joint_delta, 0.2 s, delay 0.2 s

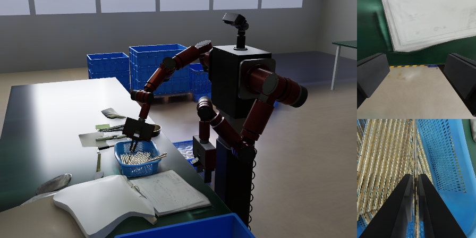R joints -21 107 130 18 -50 27 -40, 573 -27 63, 43 32 -85, 88 -37 31, 6. L joints -115 -90 107 -115 -12 139 -22, 379 426 112, -1 -1 -100, -4 -100 1, 78. Camera 943 1678 856, -32 -88 -34, -94 34 0

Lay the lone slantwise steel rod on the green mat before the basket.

R668391487817486402585494 L500500500500500500500499
